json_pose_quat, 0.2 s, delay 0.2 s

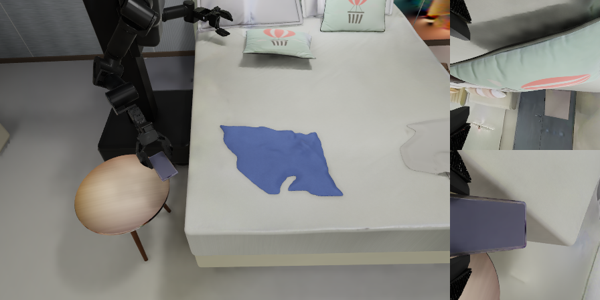R 73 -685 58, 37 -53 -76, -83 -56 -1, 76. L 403 346 136, 84 -50 -21, 23 -1 97, 82. Camera 400 -1508 1110, -3 65 -76, 100 0 -5
{"right": {"position": [0.073, -0.685, 0.058], "rotation": [0.155, 0.828, -0.442, 0.307], "gripper": 0.076}, "left": {"position": [0.403, 0.346, 0.136], "rotation": [0.563, 0.654, 0.420, 0.282], "gripper": 0.082}}

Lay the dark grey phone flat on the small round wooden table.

{"right": {"position": [-0.023, -0.687, 0.012], "rotation": [0.191, 0.780, -0.523, 0.285], "gripper": 0.035}, "left": {"rotation": [0.562, 0.654, 0.420, 0.282]}}
